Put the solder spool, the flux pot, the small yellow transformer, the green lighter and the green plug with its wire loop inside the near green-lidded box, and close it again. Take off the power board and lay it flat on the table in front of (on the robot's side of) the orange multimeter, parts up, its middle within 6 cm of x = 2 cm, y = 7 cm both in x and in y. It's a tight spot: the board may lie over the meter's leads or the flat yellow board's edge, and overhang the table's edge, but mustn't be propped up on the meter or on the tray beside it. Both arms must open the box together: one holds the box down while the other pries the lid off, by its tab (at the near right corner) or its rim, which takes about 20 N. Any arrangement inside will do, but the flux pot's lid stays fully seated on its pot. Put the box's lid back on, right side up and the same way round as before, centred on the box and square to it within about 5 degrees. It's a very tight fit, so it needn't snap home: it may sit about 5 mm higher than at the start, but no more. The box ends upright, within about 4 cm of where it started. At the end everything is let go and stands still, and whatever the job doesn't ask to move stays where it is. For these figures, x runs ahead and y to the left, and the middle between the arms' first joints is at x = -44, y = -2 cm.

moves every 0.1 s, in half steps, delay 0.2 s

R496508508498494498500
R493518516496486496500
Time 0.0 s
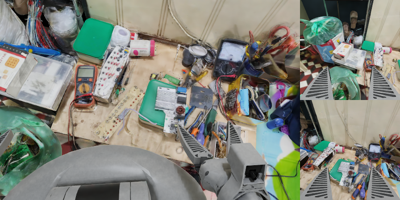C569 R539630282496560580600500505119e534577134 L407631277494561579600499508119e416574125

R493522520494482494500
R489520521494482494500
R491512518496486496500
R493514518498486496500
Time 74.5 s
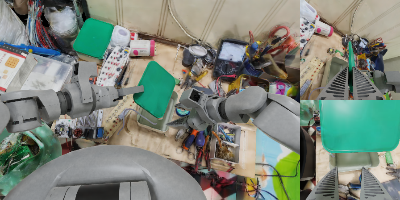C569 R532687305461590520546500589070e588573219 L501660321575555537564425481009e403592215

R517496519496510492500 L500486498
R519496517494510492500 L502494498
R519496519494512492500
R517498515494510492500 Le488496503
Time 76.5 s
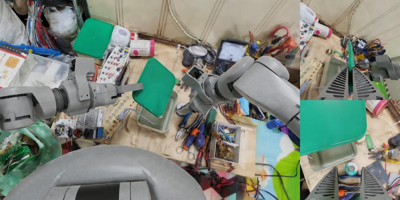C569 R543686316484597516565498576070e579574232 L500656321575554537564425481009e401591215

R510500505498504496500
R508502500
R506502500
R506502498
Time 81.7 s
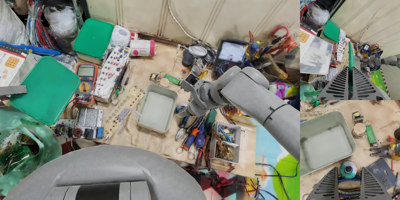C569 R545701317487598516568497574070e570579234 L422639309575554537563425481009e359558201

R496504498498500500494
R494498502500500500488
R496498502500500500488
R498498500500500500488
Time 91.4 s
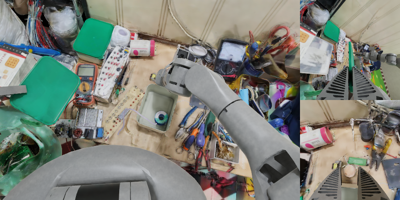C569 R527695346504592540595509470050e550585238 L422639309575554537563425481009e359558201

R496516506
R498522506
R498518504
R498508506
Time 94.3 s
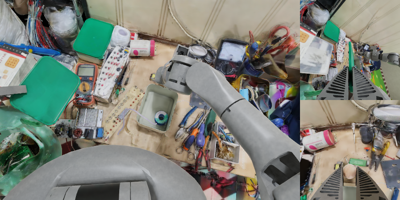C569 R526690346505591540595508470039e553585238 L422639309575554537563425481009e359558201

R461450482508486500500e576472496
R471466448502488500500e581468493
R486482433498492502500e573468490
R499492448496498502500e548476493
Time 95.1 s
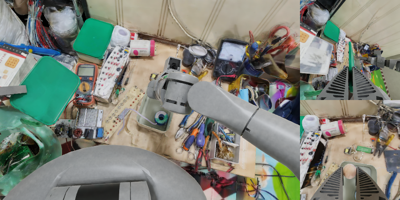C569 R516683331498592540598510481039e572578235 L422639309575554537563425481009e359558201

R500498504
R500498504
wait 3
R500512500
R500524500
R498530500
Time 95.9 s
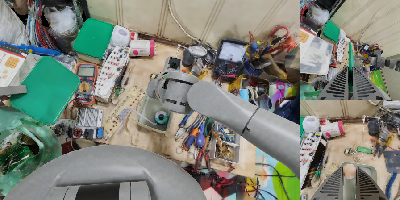C569 R516683332498591540598510481039e572578235 L422639309575554537563425481009e359558201

R498534498
R498532496
R498530496
R498532496
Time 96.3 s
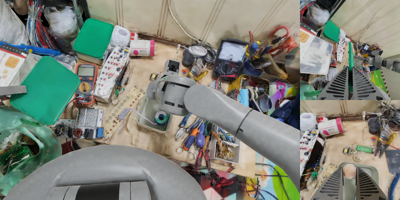C569 R517688332499591541598510480039e569579235 L422639309575554537563425481009e359558201

R498534498
R498534498
R496524496
R496526496
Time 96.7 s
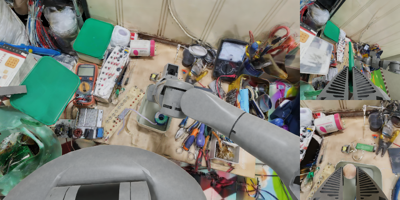C569 R517694332499591541598510480039e566581235 L422639309575554537563425481009e359558201

R498530496
R498524496
R498516496
R498512498
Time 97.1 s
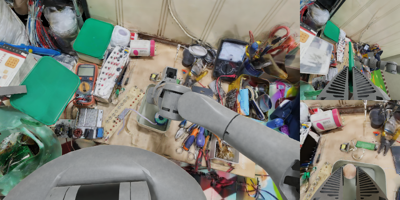C569 R517699332499591540598510480039e563582235 L422639309575554537563425481009e359558201

R498510496500498500514
R498506496500498500510
R498504496500498500506
R498504496
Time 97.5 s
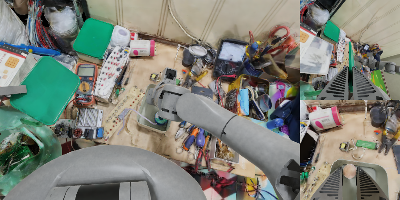C569 R517700332499591541598510481045e562583235 L422639309575554537563425481009e359558201

R498504496
R498502496
R500490498
R500476500
R502456500
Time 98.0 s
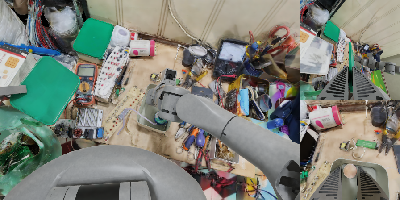C569 R516700332498591541598510481048e563583235 L422639309575554537563425481009e359558201

R502440504
R502424506502502500516
R504414506502502500516
R502442506500500500509e530472510
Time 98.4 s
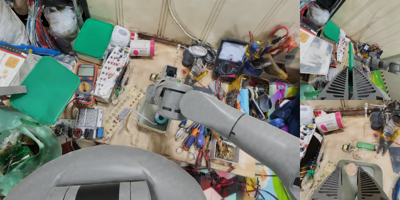C569 R516692331498591540598510481051e567581235 L422639309575554537563425481009e359558201

R504476506e513482511
R504490508
R502494506
R502496504
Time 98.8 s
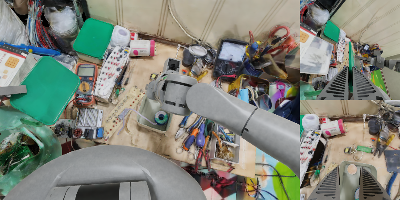C569 R516684331499592540598510482062e572577236 L422639309575554537563425481009e359558201

R502496504
R500498502
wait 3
R504500508502500500500e500500498
R510500529508494500500e502500498
R519500555518488499500e502502496
R528504566522482497500e502502494
R536510566522476497500e502504492
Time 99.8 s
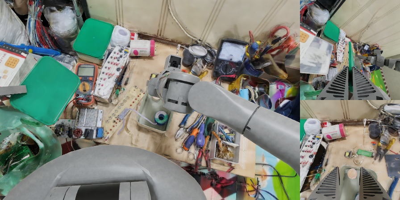C569 R517683336497589545598511484062e572577236 L422639309575554537563425481009e359558201

R543516557520470493500e505504490
R548522539517466491500e505504490
R547530519511464489500e505504490
R552540497505464488500e503504490
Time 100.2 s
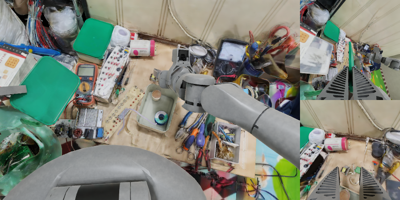C569 R523683349491582557600510502062e573577235 L422639309575554537563425481009e359558201

R549544481501466488500e502504492
R550544469497470488500e502504492
R540540466495478490500e502502494
R528530474494488494500e500502496
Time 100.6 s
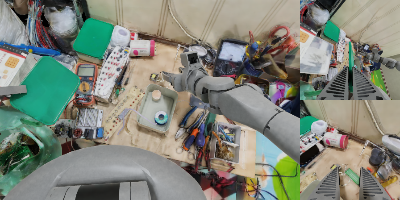C569 R533689350481579558595501530062e573578234 L422639309575554537563425481009e359558201

R513516483496494498500e500502498
R505508490
R504508492
R504508492
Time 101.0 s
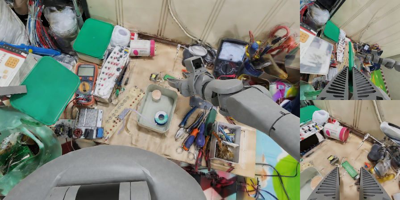C569 R537693347479581555593498538062e574578233 L422639309575554537563425481009e359558201

R500506492
R498506494
R500504496
hold
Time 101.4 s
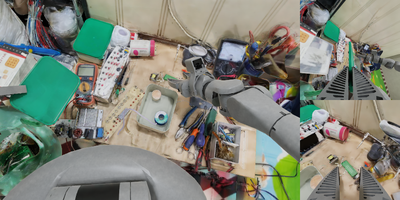C569 R537693347479581555593498538062e574578233 L422639309575554537563425481009e359558201

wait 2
R498508508496502498505
R497516516492506496505
R490516528492506498500
R489510521494504500500
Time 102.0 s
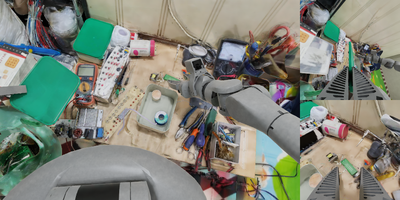C569 R538695347481583553593498537064e572579234 L422639309575554537563425481009e359558201

R489514515496502498500
R493520512
R493516510498502500500
R493512510
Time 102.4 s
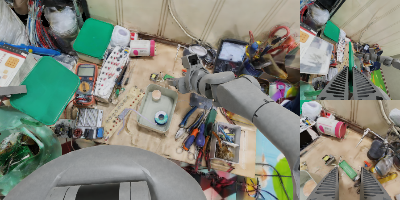C569 R537699350484585550594498534066e563580239 L422639309575554537563425481009e359558201

R494514508
R494514506
R494508506
R496504508
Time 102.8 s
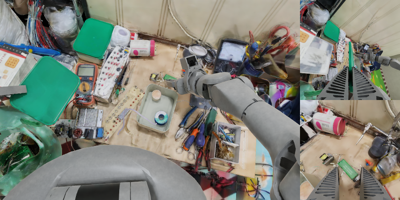C569 R537703350484586549594499533066e555581241 L422639309575554537563425481009e359558201

R498502508
R496498508502498498495
R496496506502498498495
R498496506502500500491
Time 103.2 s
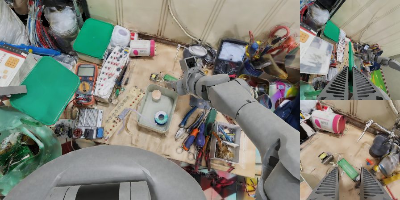C569 R537705350484586549594499533066e551582242 L422639309575554537563425481009e359558201

R504496504502500500491
R502498504502500500491
R500498502500500500491
R500500500500500500491
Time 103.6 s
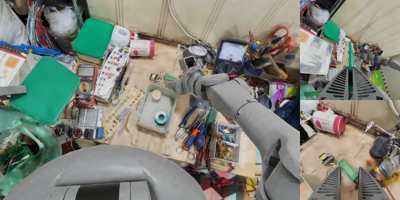C569 R536704351484585550594498534052e551582242 L422639309575554537563425481009e359558201

R500500500500500500491
R500500500500500500491
R500500500500500500491
R500502498500500500491
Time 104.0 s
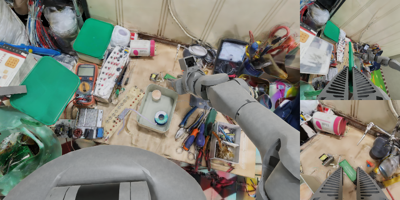C569 R536704351484585550594498534041e551582242 L422639309575554537563425481009e359558201

R500502498500500500491
R500502498500500500491
R502502498498500500491
R502502496498500500491
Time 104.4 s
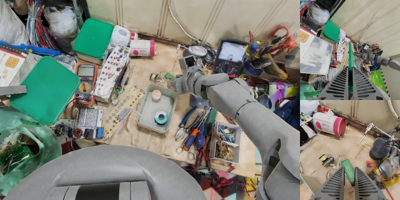C569 R536704351484585550594498534030e551582242 L422639309575554537563425481009e359558201

R500502496500500498491
R502504494500500498495
R502506492498500500491
R502506494498500500495
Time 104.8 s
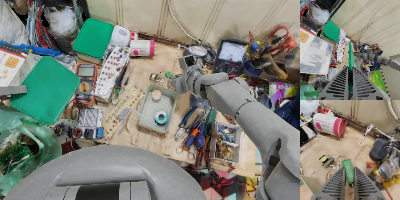C569 R536703352484585551594498534025e551582242 L422639309575554537563425481009e359558201

R502506494498500500495
R503492490498500500495
R503478484498500500506
R505438484
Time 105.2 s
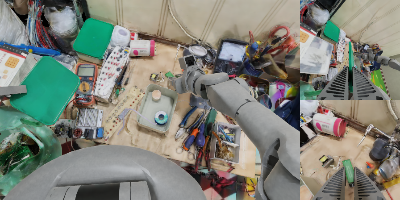C569 R536703352484585550594498534025e553581242 L422639309575554537563425481009e359558201

R509410482
R511392483
R513392483
R510432493
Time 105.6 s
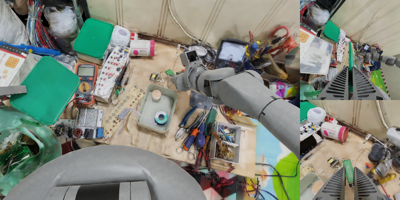C569 R535690349483585550594499534025e570577238 L422639309575554537563425481009e359558201

R508472500
R502494500
R500496502
R502496502
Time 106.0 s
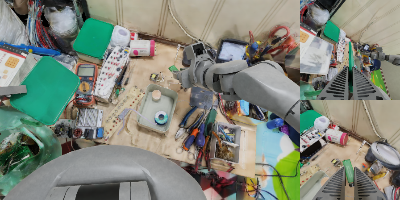C569 R536680347484585550594498534025e579572236 L422639309575554537563425481009e359558201

R502496502
R500496502
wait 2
R488500501e494504500
R452504495502498502500e482518499
R401512482502496504500e464536492
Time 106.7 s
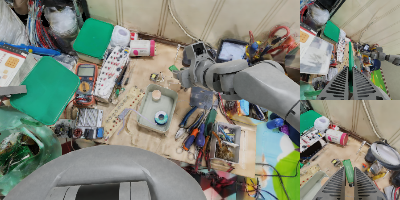C569 R536679347484585550594498533025e578572236 L422639309575554537563425481009e359558201

R360518466502494506500e445554485
R332516456502496508500e427566474
R327512446501502512500e416574459
R339502439501508514500e407576443
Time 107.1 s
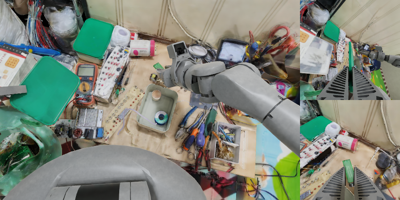C569 R517678347481583553594500534025e571579234 L422639309575554537563425481009e359558201

R371500435499518512500e402572428
R414504431495526512500e400564418
R462510430491532510500e403552410
R510524422488538505500e409540407
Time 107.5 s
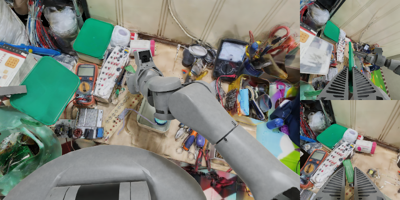C569 R492674341481580558597506524025e554592224 L422639309575554537563425481009e359558201

R545540410484542503500e417528407
R568550404482540499500e429518414
R574552402480536497500e440510427
R561546415484528497500e455504443
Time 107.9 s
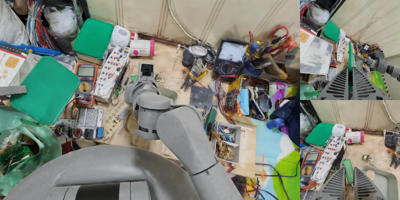C569 R500677329496583556600508495024e537599208 L422639309575554537563425481009e359558201

R537532442490516497500e474502462
R512518469494506500500e489500483
R503506488
R500502496
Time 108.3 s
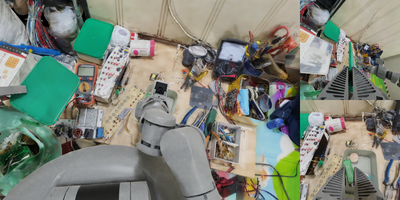C569 R511683317506587548597505478024e529600199 L422639309575554537563425481009e359558201

R498502496
R498504496
R498504496
R498502496
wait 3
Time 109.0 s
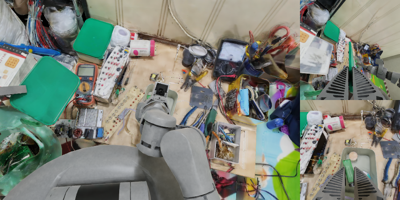C569 R511684316507588547597505477024e529600198 L422639309575554537563425481009e359558201

hold
R500512500
R500524500
R500530502
R502528504e486498499
R502524506e482498501
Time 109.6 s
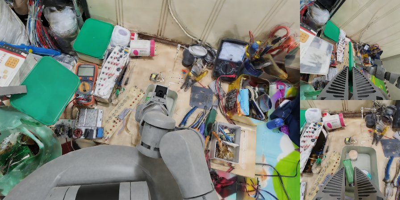C569 R511686315506588547597505477024e529600198 L422639309575554537563425481009e359558201

R494526502
R498530500
R500530504
R500526506
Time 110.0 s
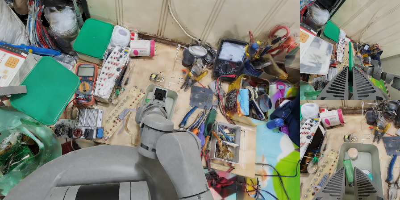C569 R511693315506588547597505477024e527600198 L422639309575554537563425481009e359558201

R500518506
R502518508
R502522508
R502516508
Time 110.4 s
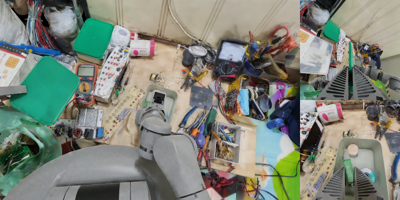C569 R511698315506588546597505477024e527600199 L422639309575554537563425481009e359558201

R500510506
R502508506
R504506504502498498514
R504500504502498498510
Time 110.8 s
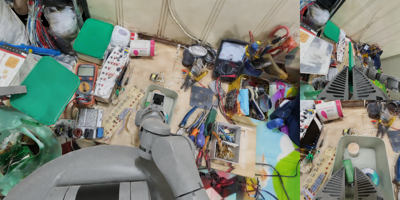C569 R510702315506588547597505477024e527600200 L422639309575554537563425481009e359558201

R502500502500500498506
R502500502
hold
hold
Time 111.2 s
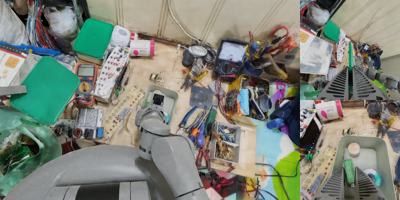C569 R511702316506588547597505477032e527600200 L422639309575554537563425481009e359558201

R502482502
R502466502
R498432500500500502520
R498408496500500502519
